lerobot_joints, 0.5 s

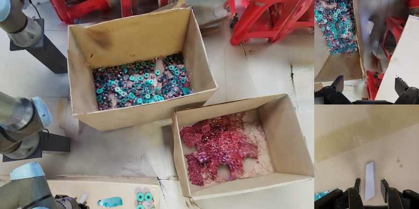R joints 23 -92 140 -140 -92 -125, 250 -539 434, -3 -4 -100, -86 52 1, 38. L joints 72 -126 111 -104 -83 -14, 377 318 825, 49 -2 -87, 3 100 0, 88. Camera 571 -405 1304, 3 25 -97, 99 -12 0
{"right_j1.pos": 22.8, "right_j2.pos": -92.4, "right_j3.pos": 140.4, "right_j4.pos": -140.0, "right_j5.pos": -92.3, "right_j6.pos": -125.4, "right_grip.pos": 44, "left_j1.pos": 72.0, "left_j2.pos": -126.2, "left_j3.pos": 111.0, "left_j4.pos": -103.7, "left_j5.pos": -83.0, "left_j6.pos": -13.8, "left_grip.pos": 100}

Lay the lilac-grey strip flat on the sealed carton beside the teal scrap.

{"right_j1.pos": 22.9, "right_j2.pos": -104.6, "right_j3.pos": 131.3, "right_j4.pos": -118.9, "right_j5.pos": -92.3, "right_j6.pos": -125.4, "right_grip.pos": 43, "left_j1.pos": 72.0, "left_j2.pos": -126.2, "left_j3.pos": 111.0, "left_j4.pos": -103.7, "left_j5.pos": -83.0, "left_j6.pos": -13.8, "left_grip.pos": 100}
